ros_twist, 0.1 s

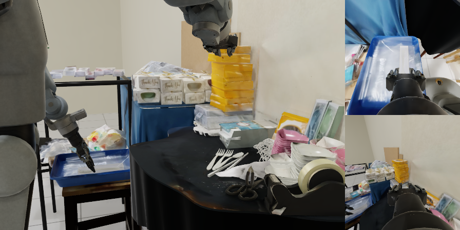R 610 -56 329, 58 72 -38, 78 -62 1, 25. L 252 366 -148, 43 -5 -90, -10 -100 0, 46. Camera 118 -893 379, 35 91 -24, 93 -36 0

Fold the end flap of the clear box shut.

right_twist: {linear: {x: 0.000, y: 0.000, z: 0.000}, angular: {x: 0.00, y: 0.00, z: 0.00}}
right_gripper: {position: 0.026}
left_twist: {linear: {x: -0.004, y: -0.001, z: -0.004}, angular: {x: 0.00, y: 0.00, z: 0.00}}
left_gripper: {position: 0.036}
